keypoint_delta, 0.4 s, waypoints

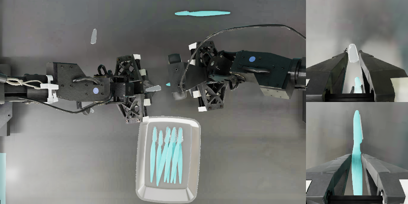R 72 807 63, -40 91 -6, -15 0 99, 9. L -25 823 44, 41 91 5, -14 0 99, 12. Camera 870, -2 100 1, 100 2 0

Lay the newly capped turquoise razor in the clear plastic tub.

R489509497503501508505502491 L500500500501500488498500512
